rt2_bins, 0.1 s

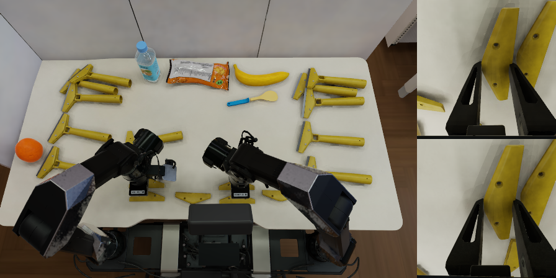R 174 -63 28, 0 1 -100, -100 -1 0, 29. L 179 210 27, 0 0 -100, -100 -2 0, 29. Camera -3 2 857, 36 2 -93, 1 -100 -2

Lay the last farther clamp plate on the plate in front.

0 125 128 128 128 128 128 208 125 128 128 128 128 128 209
